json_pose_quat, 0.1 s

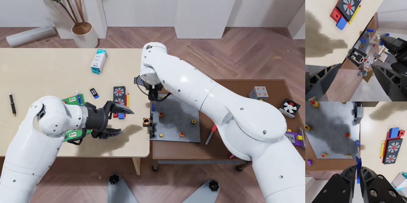R 563 87 125, 28 0 -96, 1 100 0, 8. L 399 185 136, 27 -71 -65, 56 -43 71, 83. Camera 85 64 814, 51 3 -86, 5 -100 0
{"right": {"position": [0.563, 0.087, 0.125], "rotation": [0.141, 0.003, 0.990, 0.002], "gripper": 0.008}, "left": {"position": [0.399, 0.185, 0.136], "rotation": [0.419, 0.847, 0.327, -0.003], "gripper": 0.083}}

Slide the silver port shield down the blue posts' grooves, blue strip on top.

{"right": {"position": [0.561, 0.088, 0.115], "rotation": [0.135, 0.002, 0.991, -0.001], "gripper": 0.000}, "left": {"position": [0.399, 0.185, 0.135], "rotation": [0.419, 0.847, 0.327, -0.004], "gripper": 0.085}}
